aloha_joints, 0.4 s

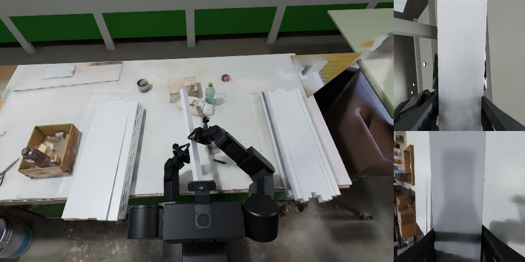R joints -49 17 44 -103 -95 -56 56, 464 31 250, 20 76 -61, 8 -64 -77, 45. L joints 6 8 2 92 121 3 -62, 422 38 239, 41 -69 60, -7 63 77, 45. Camera -156 16 1273, 55 -1 -84, -4 -100 -2
[0.107, 0.147, 0.030, 1.605, 2.108, 0.057, -1.091, 0.45, -0.854, 0.292, 0.774, -1.793, -1.656, -0.983, 0.985, 0.45]

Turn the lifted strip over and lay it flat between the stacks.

[0.132, 0.031, -0.038, 1.738, 1.969, 0.231, -1.018, 0.00, -0.659, 0.289, 0.568, -1.786, -1.764, -0.789, 0.930, 0.00]
